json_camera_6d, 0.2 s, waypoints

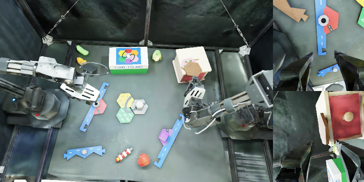R 262 -48 849, 23 -77 59, -13 58 81, 41. L -222 45 788, -1 41 91, 93 33 -14, 39. Camera 890, 1 -41 -91
{"right": {"position": [0.262, -0.048, 0.849], "rotation": [0.965, 0.260, -0.032, -0.129, 0.578, 0.806], "gripper": 0.041}, "left": {"position": [-0.222, 0.045, 0.788], "rotation": [0.360, -0.849, 0.386, 0.933, 0.334, -0.135], "gripper": 0.039}}

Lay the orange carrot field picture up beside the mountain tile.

{"right": {"position": [0.264, -0.048, 0.853], "rotation": [0.975, 0.215, -0.050, -0.079, 0.549, 0.832], "gripper": 0.042}, "left": {"position": [-0.222, 0.045, 0.788], "rotation": [0.359, -0.849, 0.387, 0.933, 0.333, -0.134], "gripper": 0.040}}
